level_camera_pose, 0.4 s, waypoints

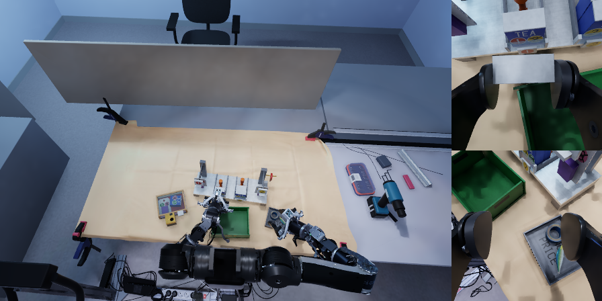R 232 1090 375, -61 52 59, 70 1 71, 69. L -29 1148 479, 13 66 74, 98 4 -21, 52. Camera 1255, 1 83 55, 100 -1 0
R558773344439552559570501571069 L493787370513566574598504479052

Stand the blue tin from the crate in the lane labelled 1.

R558773344439553559570501571070 L494786376510571570599500486041
